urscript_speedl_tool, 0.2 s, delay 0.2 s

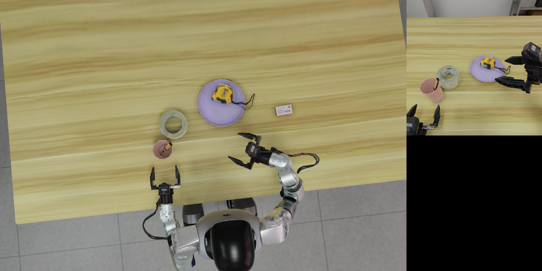R 115 1179 42, -84 43 33, -40 -6 -92, 83. L -149 1335 -43, -7 11 99, -100 -1 -7, 83. Camera 1412, 0 100 7, 100 0 0

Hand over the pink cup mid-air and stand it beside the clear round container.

speedl(in_tool([0.000, 0.000, 0.000, 0.00, 0.00, 0.00]), a=5) # right
rq_move(0) # right
speedl(in_tool([0.003, -0.003, 0.006, 0.02, -0.04, 0.03]), a=5) # left
rq_move(0) # left
